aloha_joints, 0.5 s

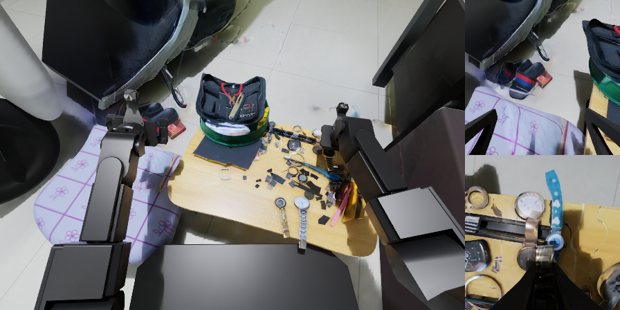R joints -19 17 15 -72 -21 -19 67, 596 -293 48, 34 -7 -94, -19 -98 1, 19. L joints 6 -11 0 95 2 0 -44, 601 277 163, 84 10 -54, 1 -99 -16, 99. Torso joints 249. Base. Camera 218 27 626, 51 0 -86, -1 -100 0
[0.098, -0.187, -0.002, 1.664, 0.029, 0.001, -0.771, 0.99, -0.333, 0.301, 0.263, -1.257, -0.372, -0.339, 1.169, 0.19, 0.249, 0.000, 0.000, 0.000]

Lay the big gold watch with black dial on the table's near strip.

[0.098, -0.187, -0.002, 1.664, 0.029, 0.001, -0.771, 0.99, -0.250, 0.249, 0.344, -1.409, -0.299, -0.373, 1.219, 0.00, 0.249, 0.000, 0.000, 0.000]
